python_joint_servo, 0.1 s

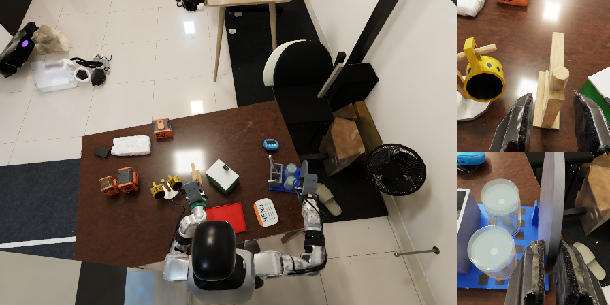R joints -7 -59 -11 0 60 33 -4, 331 -363 116, 86 -15 -48, -17 -98 0, 6. L joints -26 14 -15 -39 -55 56 74, 324 117 138, 90 20 -39, 22 -98 0, 34. Camera -32 -31 1135, 46 0 -89, -3 -100 -1
right.servo_j([-0.126, -1.027, -0.200, 0.009, 1.050, 0.574, -0.070])
right.gripper.move(0.006)
left.servo_j([-0.453, 0.249, -0.255, -0.675, -0.963, 0.977, 1.300])
left.gripper.move(0.034)

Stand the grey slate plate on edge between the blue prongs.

right.servo_j([-0.136, -1.004, -0.170, 0.038, 1.016, 0.539, -0.056])
right.gripper.move(0.000)
left.gripper.move(0.036)
